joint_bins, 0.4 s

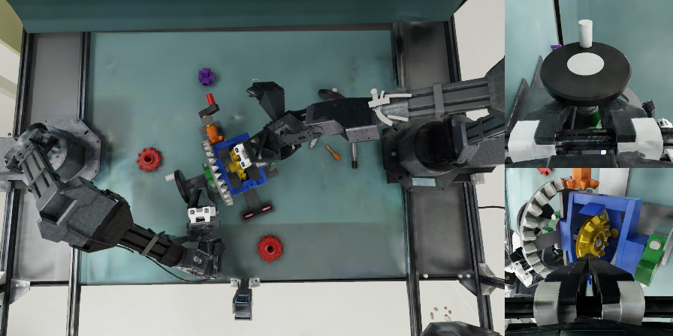R joints -1 3 26 24 27 48, -35 -13 137, -18 58 -80, 33 -73 -60, 0. L joints -36 51 -5 61 121 127, -73 97 91, 99 9 7, -7 -1 100, 21. Camera -161 -10 797, 16 -2 -99, -2 -100 2

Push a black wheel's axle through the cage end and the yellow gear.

129 135 124 129 124 127 0 128 128 128 128 128 128 70
